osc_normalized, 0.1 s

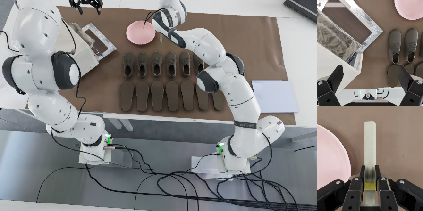R 722 56 68, 21 11 -97, 1 -99 -11, 18. L 555 409 332, -8 -3 -100, 0 -100 3, 88. Camera -180 20 1085, 33 2 -94, 6 -100 0

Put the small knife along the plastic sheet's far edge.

[-0.036, -0.077, 0.010, -0.002, 0.000, -0.018, 1.00, 0.000, 0.000, 0.000, 0.000, 0.000, 0.000, -1.00]
